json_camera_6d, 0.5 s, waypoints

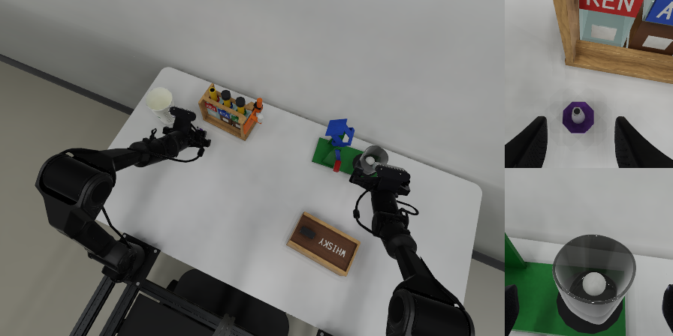R 360 2 808, 21 -61 77, 97 23 -8, 99. L -180 -116 898, 21 -31 93, 95 30 -11, 43. Camera 869, 0 -34 -94
{"right": {"position": [0.360, 0.002, 0.808], "rotation": [0.125, -0.762, -0.635, 0.970, 0.229, -0.085], "gripper": 0.099}, "left": {"position": [-0.180, -0.116, 0.898], "rotation": [0.243, -0.902, -0.357, 0.948, 0.299, -0.111], "gripper": 0.043}}

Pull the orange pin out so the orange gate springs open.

{"right": {"position": [0.360, 0.002, 0.808], "rotation": [0.125, -0.762, -0.635, 0.970, 0.229, -0.084], "gripper": 0.100}, "left": {"position": [-0.040, -0.099, 0.802], "rotation": [0.200, -0.959, -0.199, 0.890, 0.263, -0.373], "gripper": 0.030}}
